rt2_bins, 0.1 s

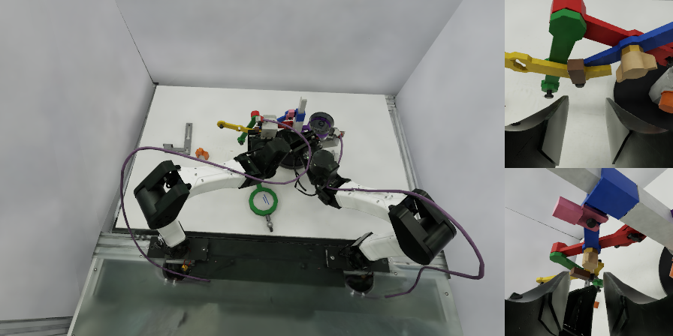R 352 -49 218, 95 32 -2, 15 -51 -85, 38. L 355 45 179, 95 12 -28, 11 -99 -4, 40. Camera -159 42 930, 47 3 -88, 6 -100 0

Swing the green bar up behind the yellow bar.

0 128 128 128 128 128 128 149 126 128 128 128 128 128 148
